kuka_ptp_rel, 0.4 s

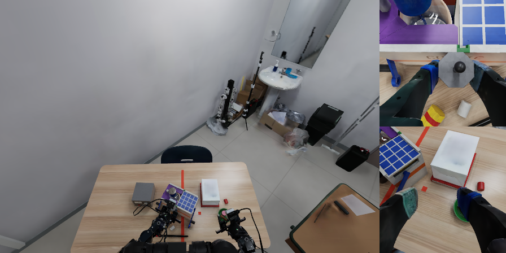R joints -73 44 39 130 49 13 -11, 205 -223 248, 79 30 -53, 35 -94 -2, 43. L joints -5 -31 45 106 -24 18 40, 280 54 130, 64 -32 -70, -46 -89 -3, 32. Camera -86 -20 1222, 70 -3 -71, -3 -100 2

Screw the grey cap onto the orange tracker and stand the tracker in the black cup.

R: PTP_REL {A1 0.15, A2 -0.14, A3 -0.03, A4 0.01, A5 -0.06, A6 0.12, A7 -0.13}
R: GRIP(44.2)
L: PTP_REL {A1 -0.52, A2 0.26, A3 -0.13, A4 -0.54, A5 -1.31, A6 -1.00, A7 0.77}
L: GRIP(0.0)
